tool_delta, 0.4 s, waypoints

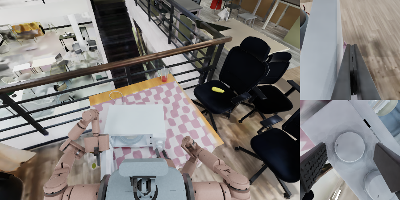R 51 1115 433, -28 27 92, -78 -62 -5, 63. L -352 987 304, 6 67 -74, -99 -7 -14, 0. Camera 1224, -2 76 65, 100 2 0

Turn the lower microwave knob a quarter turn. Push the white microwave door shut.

R499499508501502501501 L500500500501500500500
